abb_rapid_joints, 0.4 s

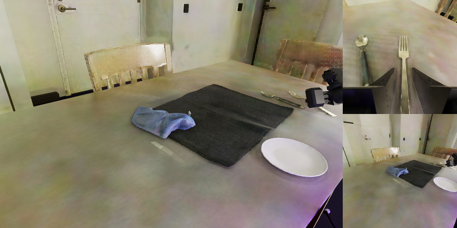R joints -46 131 67 27 -19 -12, 417 -346 16, 77 -31 -56, -39 -92 -2, 30. Camera 194 512 331, 66 -58 -47, -64 -77 3
MoveAbsJ [-45.7,130.9,67.0,27.1,-19.2,-12.3], vmax, fine, tool0;
g_MoveTo 29.9;

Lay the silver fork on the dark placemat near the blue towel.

MoveAbsJ [-43.8,128.8,81.8,-4.7,-13.3,-15.2], vmax, fine, tool0;
g_MoveTo 29.8;
